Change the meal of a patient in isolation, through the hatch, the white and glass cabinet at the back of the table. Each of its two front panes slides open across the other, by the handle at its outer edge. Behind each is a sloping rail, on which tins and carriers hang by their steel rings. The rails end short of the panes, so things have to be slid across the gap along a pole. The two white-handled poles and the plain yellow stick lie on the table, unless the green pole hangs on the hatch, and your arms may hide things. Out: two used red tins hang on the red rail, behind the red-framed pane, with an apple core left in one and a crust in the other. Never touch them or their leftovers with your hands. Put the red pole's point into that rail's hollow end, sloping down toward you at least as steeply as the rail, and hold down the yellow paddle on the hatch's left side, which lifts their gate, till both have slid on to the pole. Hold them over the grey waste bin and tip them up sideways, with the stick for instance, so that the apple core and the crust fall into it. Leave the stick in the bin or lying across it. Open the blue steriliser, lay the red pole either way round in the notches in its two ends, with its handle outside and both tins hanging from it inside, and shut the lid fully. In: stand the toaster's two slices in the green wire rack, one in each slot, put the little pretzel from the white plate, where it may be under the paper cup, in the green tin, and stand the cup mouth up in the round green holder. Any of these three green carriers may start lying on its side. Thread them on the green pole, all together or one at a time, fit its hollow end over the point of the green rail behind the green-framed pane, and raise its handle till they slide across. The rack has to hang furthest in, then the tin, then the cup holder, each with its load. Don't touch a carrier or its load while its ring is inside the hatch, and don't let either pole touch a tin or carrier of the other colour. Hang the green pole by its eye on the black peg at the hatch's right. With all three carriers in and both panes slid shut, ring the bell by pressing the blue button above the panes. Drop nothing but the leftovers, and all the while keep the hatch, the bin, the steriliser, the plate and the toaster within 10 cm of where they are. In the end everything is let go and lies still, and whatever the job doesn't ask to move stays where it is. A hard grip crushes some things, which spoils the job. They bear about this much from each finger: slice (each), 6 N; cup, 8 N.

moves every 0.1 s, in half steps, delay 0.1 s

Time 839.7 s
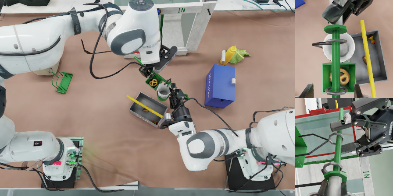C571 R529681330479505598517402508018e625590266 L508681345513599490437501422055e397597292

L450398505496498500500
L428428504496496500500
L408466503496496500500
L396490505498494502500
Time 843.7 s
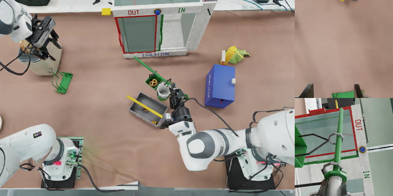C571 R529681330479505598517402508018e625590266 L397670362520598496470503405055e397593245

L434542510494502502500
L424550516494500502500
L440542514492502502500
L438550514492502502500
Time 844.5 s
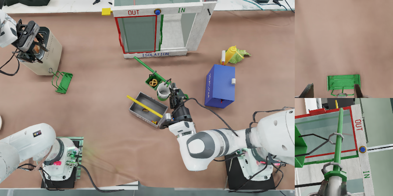C571 R529681330479505598517402508018e625590266 L377679364521598498477503403055e393591250

L444570512492502502500
L442576514492502502500
L454566511492504502500
L460562511492504500500
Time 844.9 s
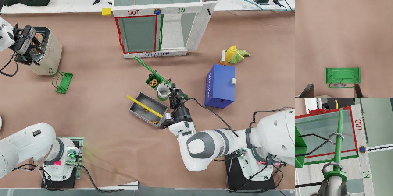C571 R529681330479505598517402508018e625590266 L369686365521598499480503402055e391591254

L466556509492506500500
L468552507492506502500
L472550507492506502500
L476544505492506502500
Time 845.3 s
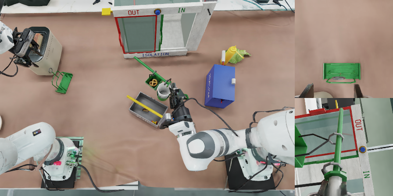C571 R529681330479505598517402508018e625590266 L365692366521598499481503402055e388590258

L480540505494506502500
L482538506494506500500
L484536504494506500500
L484536504492506500500
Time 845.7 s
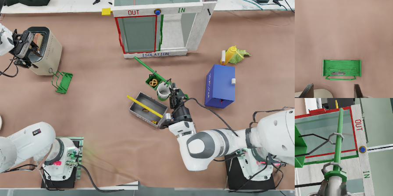C571 R529681330479505598517402508018e625590266 L362695366521598499482503402055e387590260

L486536504492508500500
L490532504492508502500
L492528504492508502500
L494524504494508502500
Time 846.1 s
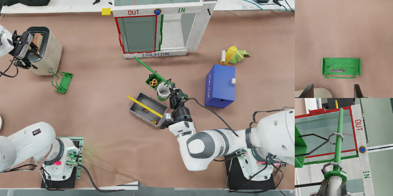C571 R529681330479505598517402508018e625590266 L360698366521598499482503402055e386590262

L496520504494508502500
L496520502494508502500
L496520502492508502500
L498518504494506500500
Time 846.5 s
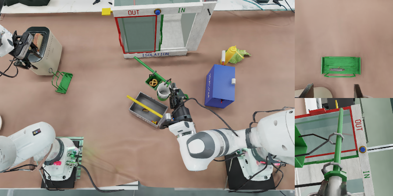C571 R529681330479505598517402508018e625590266 L359698366521598498481502402055e386590262

L502512506496504498500
L504504510
L504498510
L502494506
